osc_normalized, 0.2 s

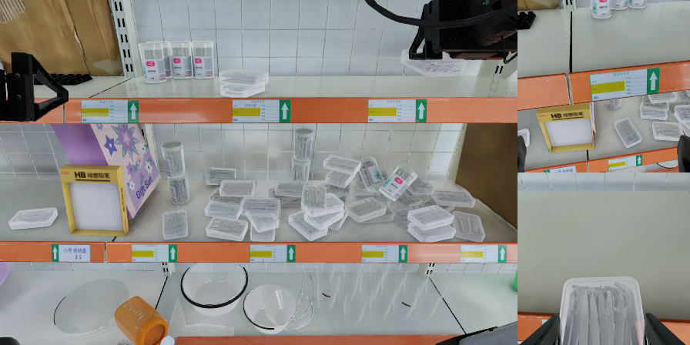R 248 -277 391, 90 4 -44, 5 -100 0, 52. L 174 263 350, 93 -16 -33, -17 -99 0, 98. Camera -215 -20 438, 89 -2 -46, -2 -100 0

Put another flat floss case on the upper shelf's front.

[0.315, 0.148, -0.046, -0.003, 0.030, 0.041, 0.15, 0.000, 0.000, 0.000, 0.000, 0.000, 0.000, -1.00]
